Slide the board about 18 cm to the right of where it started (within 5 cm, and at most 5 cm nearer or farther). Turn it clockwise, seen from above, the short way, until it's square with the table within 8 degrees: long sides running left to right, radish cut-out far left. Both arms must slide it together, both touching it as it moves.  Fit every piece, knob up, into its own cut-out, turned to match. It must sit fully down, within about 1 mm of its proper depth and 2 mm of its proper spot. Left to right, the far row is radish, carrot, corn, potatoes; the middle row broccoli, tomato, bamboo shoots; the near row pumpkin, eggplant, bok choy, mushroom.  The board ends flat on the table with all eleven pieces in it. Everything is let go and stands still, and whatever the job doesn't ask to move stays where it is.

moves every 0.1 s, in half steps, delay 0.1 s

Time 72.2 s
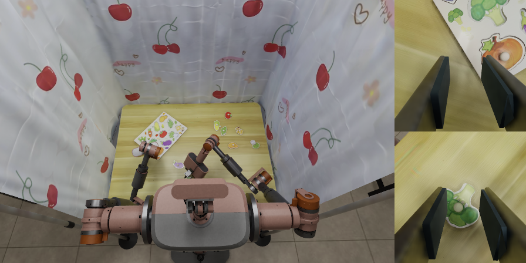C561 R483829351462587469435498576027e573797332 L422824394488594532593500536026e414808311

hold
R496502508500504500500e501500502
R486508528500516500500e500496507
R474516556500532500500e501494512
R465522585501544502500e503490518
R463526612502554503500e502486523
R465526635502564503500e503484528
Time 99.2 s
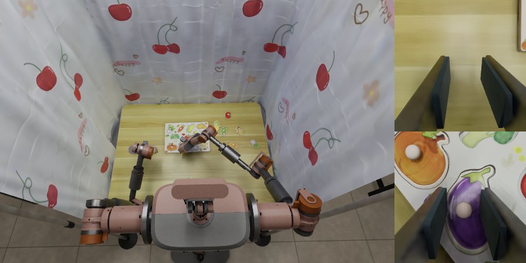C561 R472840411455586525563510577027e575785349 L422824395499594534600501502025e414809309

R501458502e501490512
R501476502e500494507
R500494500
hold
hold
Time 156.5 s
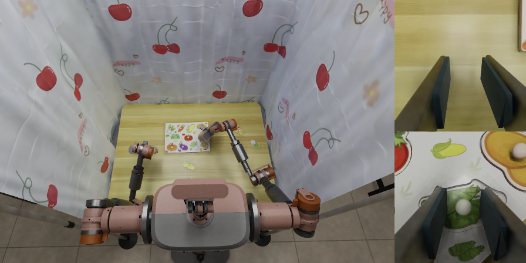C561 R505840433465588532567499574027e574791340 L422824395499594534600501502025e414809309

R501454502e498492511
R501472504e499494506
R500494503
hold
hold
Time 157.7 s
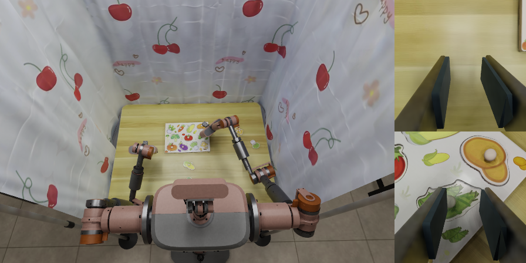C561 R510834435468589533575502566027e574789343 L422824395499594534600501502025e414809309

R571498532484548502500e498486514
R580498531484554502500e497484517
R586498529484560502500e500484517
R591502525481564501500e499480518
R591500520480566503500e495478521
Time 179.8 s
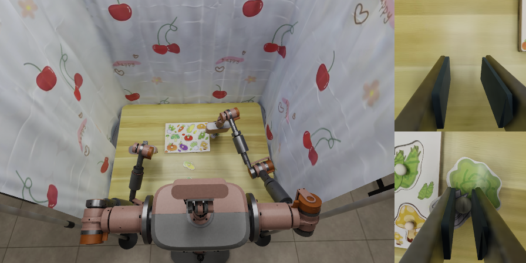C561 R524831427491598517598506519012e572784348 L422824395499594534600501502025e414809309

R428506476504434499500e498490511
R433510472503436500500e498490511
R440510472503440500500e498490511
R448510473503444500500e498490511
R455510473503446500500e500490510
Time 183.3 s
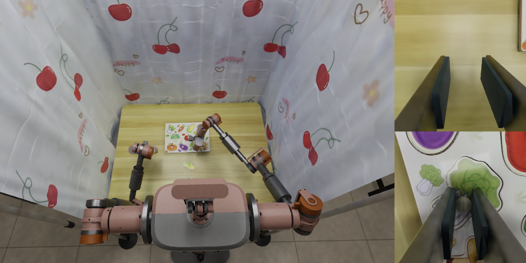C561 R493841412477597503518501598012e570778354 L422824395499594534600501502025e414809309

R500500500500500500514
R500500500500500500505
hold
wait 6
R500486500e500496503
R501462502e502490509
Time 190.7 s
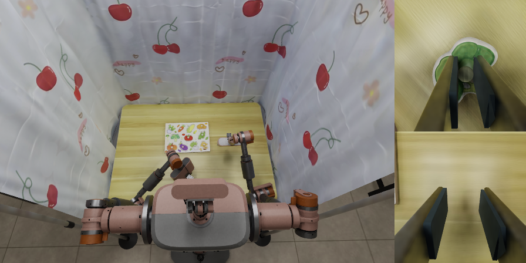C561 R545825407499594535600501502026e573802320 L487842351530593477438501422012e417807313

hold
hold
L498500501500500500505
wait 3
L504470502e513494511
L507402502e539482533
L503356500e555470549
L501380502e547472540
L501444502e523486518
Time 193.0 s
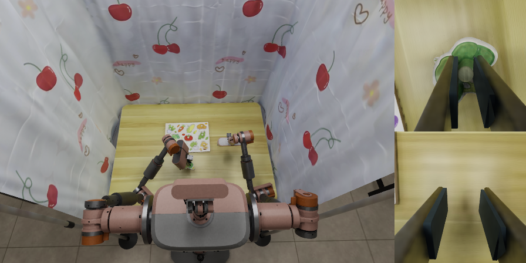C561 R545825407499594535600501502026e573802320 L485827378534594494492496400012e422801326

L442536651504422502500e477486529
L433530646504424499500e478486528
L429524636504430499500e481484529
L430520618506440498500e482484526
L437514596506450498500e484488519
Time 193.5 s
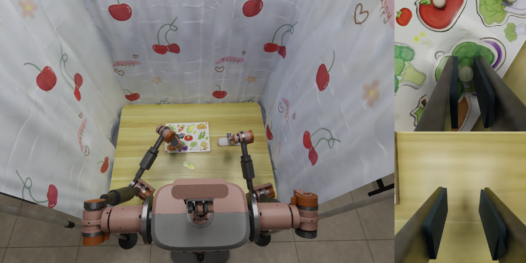C561 R545825407499594535600501502026e573802320 L470835415529594519559498419012e417797333

L448510571504464499500e489490515
L469504542502480499500e493494510
L489502515502492499500e498498504
L498500504
hold
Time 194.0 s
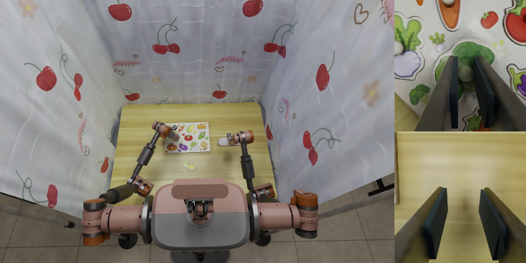C561 R545825407499594535600501502026e573802320 L461836429525593528576499435012e414795336

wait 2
L498506501500504503500e500498503
L497518502498510504500e499496506
L498522504498510504500e498496507
L498512504e497498502
hold
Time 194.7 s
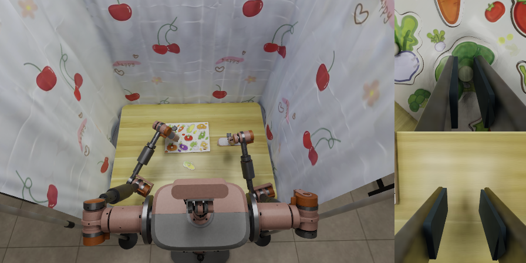C561 R545825407499594535600501502026e573802320 L460839429524594526573501432012e414795337

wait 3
L502502499e497500500
L503506500e494500502
L503506500e494500502
L502504499e498500501
hold
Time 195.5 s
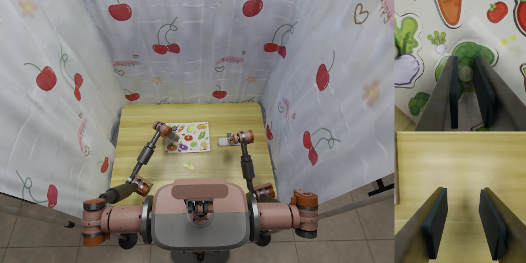C561 R545825407499594535600501502026e573802320 L461840430524593527573501431012e413794337

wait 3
L500498500e498498501
L501492502e498498504
L501492502e498498504
L500496500e497498502
hold
hold
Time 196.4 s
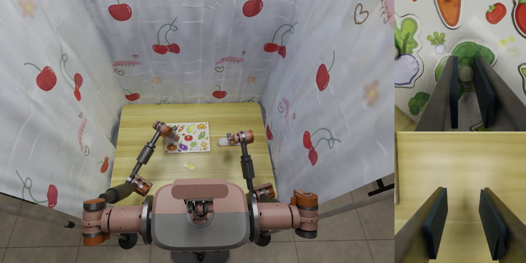C561 R545825407499594535600501502026e573802320 L461840429524594526573501431012e413794338

hold
hold
L499502498e499502498
L499510496500502500500e499504496
L500512493e499504496
L500506497e499502498
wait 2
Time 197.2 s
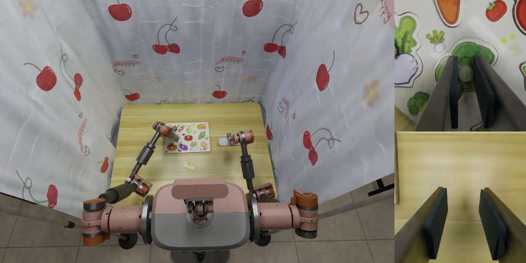C561 R545825407499594535600501502026e573802320 L461840429524593527572501431012e412795337

hold
hold
Le500498503
L498498504e499496506
L499498506e499496506
Le499496506
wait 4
L499500498498498501514
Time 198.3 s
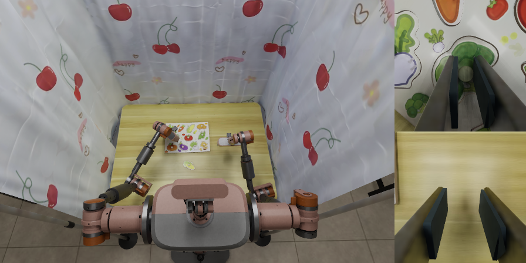C561 R545825407499594535600501502026e573802320 L461841429524594526572501431012e412794337

L500500500498498501514
L500500500500500500505
hold
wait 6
L501486502e501498504
L500462500e503492510
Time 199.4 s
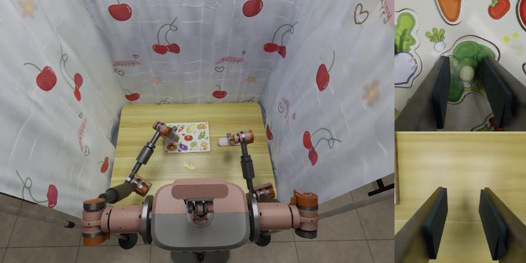C561 R545825407499594535600501502026e573802320 L460841429524594525572500431025e412794338

L498456501e501492512
L500474503e500494507
L501494502
hold
hold
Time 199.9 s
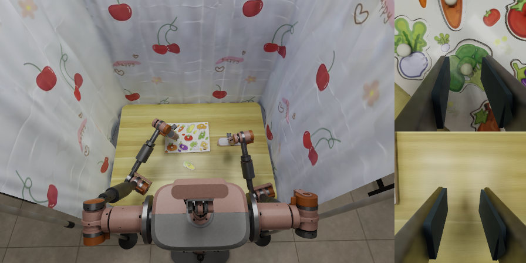C561 R545825407499594535600501502026e573802320 L460835429523594526572501431025e412793339

hold
L504500495500504500500e499502498
L511502482498514501500e502502496
L523504463497526502500e502504493
L533506446497538502500e503508490
L540506433497550502500e503510488
L544506421497558502500e505510486
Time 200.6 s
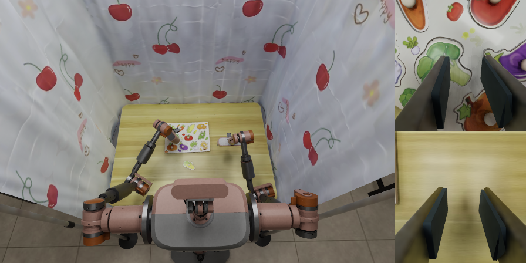C561 R545825407499594535600501502026e573802320 L465835421527595518554501416025e413794338

L547504411497564500500e505510484
L545502405496566498500e505512484
L542500405498566497500e507510485
L537498406499566496500e505510484
L531496410498562494500e505510486
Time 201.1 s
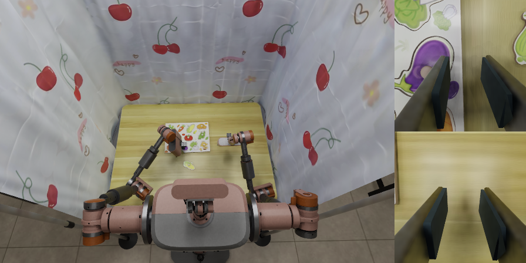C561 R545825407499594535600501502026e573802320 L477836398532595498495499400025e414796334

L525494419498556494500e506508488
L519494434500546493500e505506489
L513496451499534496500e501506492
L508498470500520497500e502502496
L503498490499506498500e500502497
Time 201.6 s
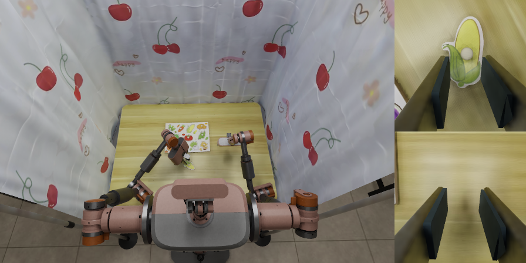C561 R545825407499594535600501502026e573802320 L482835381533593483454500411025e415798332

L500500497
hold
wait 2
L506516498e501504494
L520548493e504510485
L523556491e504510482
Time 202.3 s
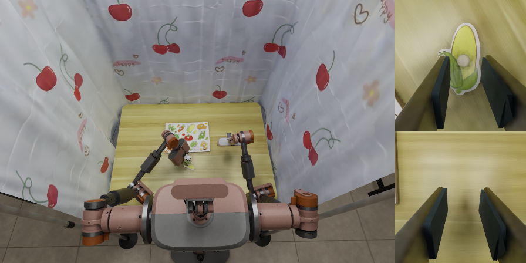C561 R545825407499594535600501502026e573802320 L483837379533593482453500412025e415799331

L511532492e503506490
L502508496
hold
hold
hold
L500502500501500502483
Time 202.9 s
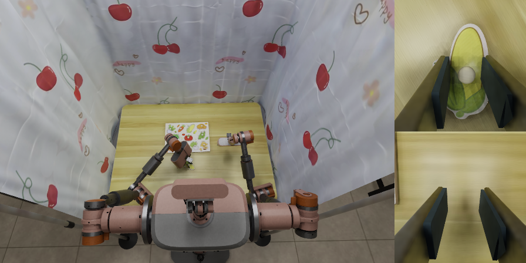C561 R545825407499594535600501502026e573802320 L486842378533593482453500412025e416800329

L500502500501500502483
L500500500500500500494
hold
hold
hold
L500500500500500500505
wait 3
L501464502e507492510
L503396500e522478531
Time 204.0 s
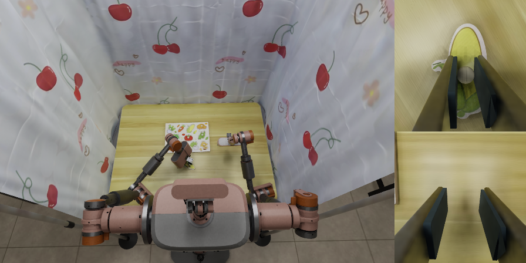C561 R545825407499594535600501502026e573802320 L486842378533593483452501412013e416800329

L503382500e525474534
L504436502e514484519
L501484502
hold
hold
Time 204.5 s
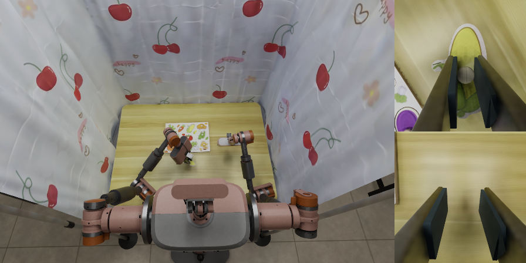C561 R545825407499594535600501502026e573802320 L486825378533593483452501412013e420796334

hold
L502500503500498500500e501498502
L505502511498492501500e500496507
L509506523498484504500e499492513
L515510534499476506500e499488518
L518512544499470506500e497484522
L516514553500466507500e496480528
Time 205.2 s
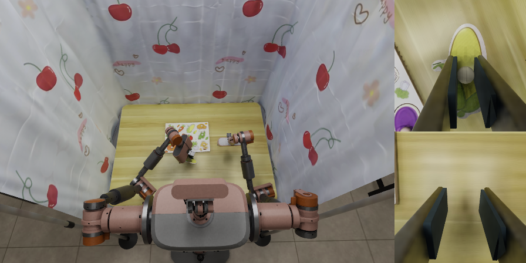C561 R545825407499594535600501502026e573802320 L489827383533593485466497406013e419794336

L518516561499460508500e496476532
L516518570500454507500e498472534
L514518577502450506500e496472535
L509518580502450506500e497468537
L504518586502448506500e498464538
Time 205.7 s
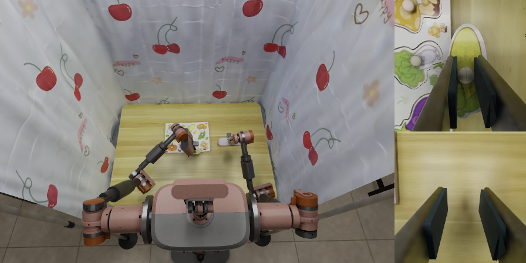C561 R545825407499594535600501502026e573802320 L494831400531595498509495401013e418788344

L499516590504446505500e497464537
L495512591505448504500e496464535
L491512589506450501500e496464532
L486508589507452500500e495464531
L481504586509454498500e496466528
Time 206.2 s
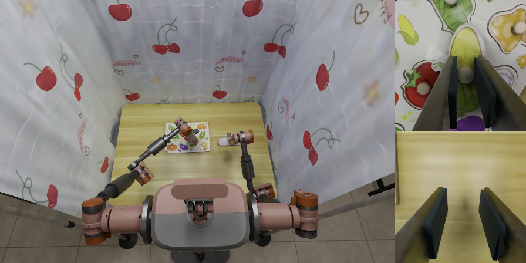C561 R545825407499594535600501502026e573802320 L493835423526595515556498417013e418779353

L479500580508458497500e496468525
L479498570508462497500e497470522
L479496563508468497500e497474520
L482496550505476496500e498480514
L486496538505482496500e498484511
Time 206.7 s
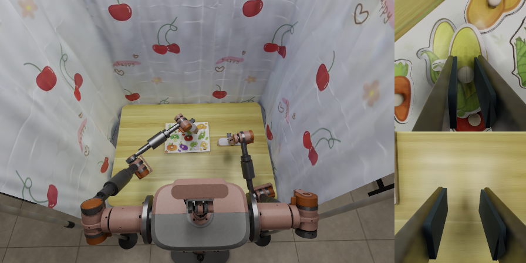C561 R545825407499594535600501502026e573802320 L489835441521593529582500443013e417771359

L492496523504490499500e498490507
L497498510e500496503
hold
hold
hold
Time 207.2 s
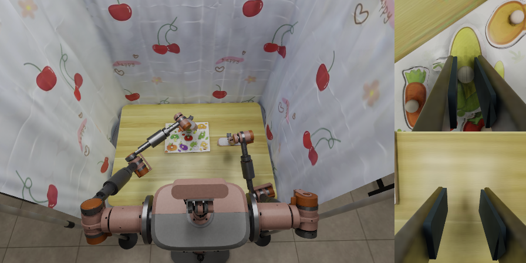C561 R545825407499594535600501502026e573802320 L487835445520593532586500448013e417769360

hold
L500512500500502500500e502502499
L500532497498508501500e508506494
L499538496497508502500e511506495
L500520497e506502498
L500506500
hold
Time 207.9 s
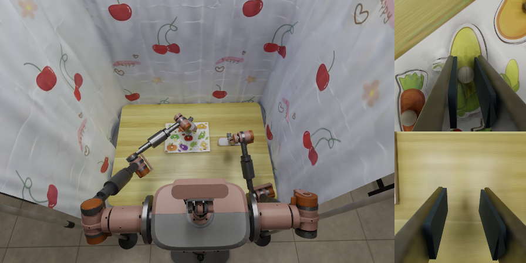C561 R545825407499594535600501502026e573802320 L486840446519593531583501445013e418770360

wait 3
L502500499e499504498
L504502499502502499500e501510494
L504504499e501512492
Le501508494
hold
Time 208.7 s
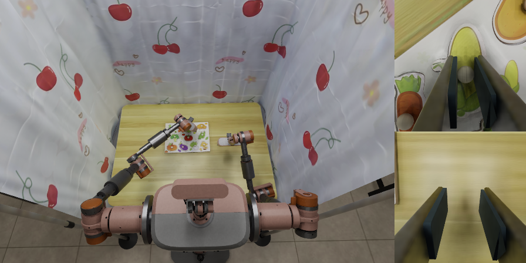C561 R545825407499594535600501502026e573802320 L487840446520593532583501444013e419771359

hold
hold
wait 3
L500500500500500500514
L500500500500500500513
hold
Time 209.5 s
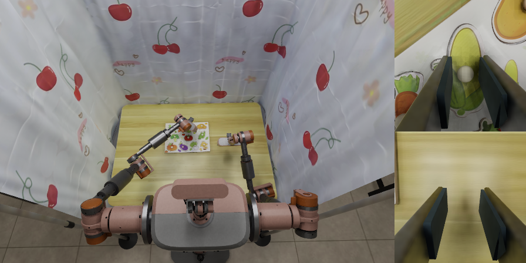C561 R545825407499594535600501502026e573802320 L487840446520593532583501444024e419771359

hold
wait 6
L501472502e496494505
L502410503e490476517
L501366502e486464525
L500382503e488466521
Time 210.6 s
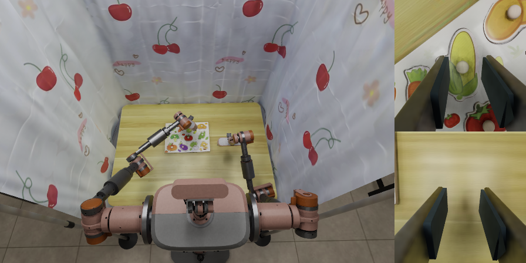C561 R545825407499594535600501502026e573802320 L487830445520593530583501444026e418769360

L501444502e494484509
L500484503
hold
hold
hold
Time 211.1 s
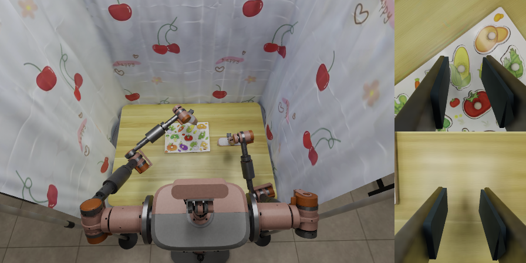C561 R545825407499594535600501502026e573802320 L488817446521592532583501444026e417765363

hold
hold
hold
hold
hold
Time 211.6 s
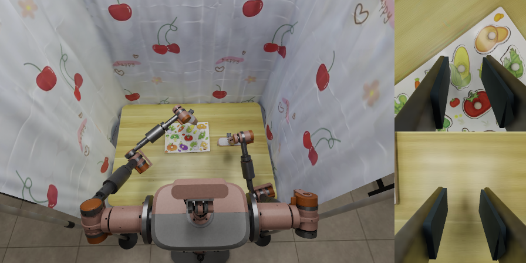C561 R545825407499594535600501502026e573802320 L488817446521592532583501444026e417765363

hold
hold
hold
hold
hold
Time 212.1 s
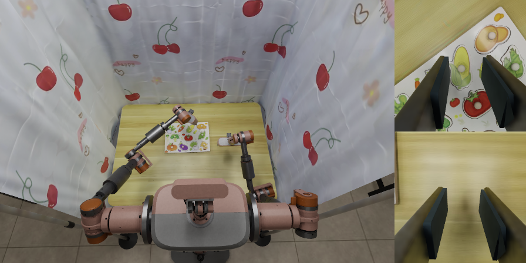C561 R545825407499594535600501502026e573802320 L488817446521592532583501444026e417765363

done
